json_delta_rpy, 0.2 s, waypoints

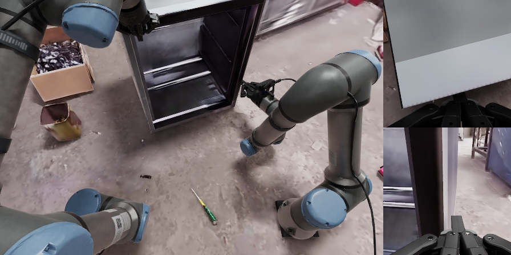R 589 -205 175, 87 45 -21, 46 -89 0, 0. L 412 195 548, 45 5 -89, 13 -99 1, 1. Camera -143 47 938, 53 -1 -85, 0 -100 1

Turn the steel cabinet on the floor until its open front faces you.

{"right": {"position": {"x": -4.4, "y": 8.1, "z": 0.0}, "rotation": {"roll": 0.1, "pitch": 0.0, "yaw": 0.8}}, "left": {"position": {"x": 3.1, "y": 3.8, "z": 1.1}, "rotation": {"roll": 0.0, "pitch": -0.1, "yaw": 0.0}}}
